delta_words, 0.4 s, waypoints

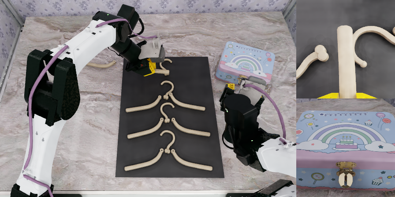R 274 598 319, 37 32 87, 92 -2 -38, 53. L -1 638 428, 62 77 -12, -18 -1 -98, 11. Camera 704, -2 90 44, 100 2 0

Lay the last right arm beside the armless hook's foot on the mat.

R down 2 tipaway 0 open 1 L right 60 up 8 near 8 tipaway 2 cw 1 tipright 2 close 11
